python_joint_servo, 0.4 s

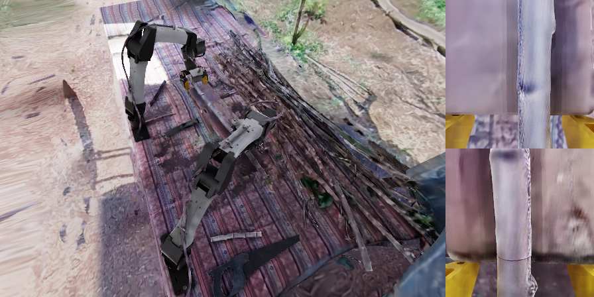R joints 31 137 124 -70 -22 -65, 391 -25 66, -10 38 -92, 99 14 -6, 77. L joints 24 115 88 -73 24 111, 335 409 66, 2 -43 -90, -100 -9 2, 77. Camera 96 -508 881, 22 51 -83, 92 -39 0
right.servo_j([0.539, 2.394, 2.163, -1.227, -0.378, -1.135])
right.gripper.move(0.077)
left.servo_j([0.426, 2.003, 1.533, -1.280, 0.424, 1.943])
left.gripper.move(0.077)

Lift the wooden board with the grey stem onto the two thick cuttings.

right.servo_j([0.569, 2.271, 2.015, -1.132, -0.486, -1.149])
right.gripper.move(0.078)
left.servo_j([0.377, 1.900, 1.420, -1.262, 0.571, 1.938])
left.gripper.move(0.078)
